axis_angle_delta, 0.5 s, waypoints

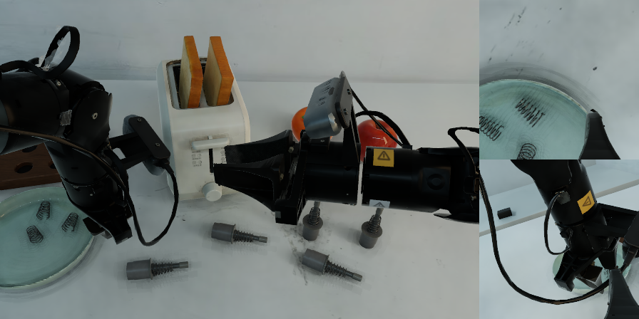R 320 28 221, 27 95 -16, 94 -30 -18, 29. L 357 194 88, 20 9 -98, -78 -58 -21, 40. Camera 19 29 507, 73 -2 -68, -1 -100 2

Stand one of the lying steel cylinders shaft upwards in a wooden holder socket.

right position: -0.4 -2.0 0.5; rotation: -0.33 -0.93 0.17 8.3; gripper: 3.0
left position: -3.5 -6.0 0.1; rotation: 0.38 0.30 -0.88 27.8; gripper: 4.0
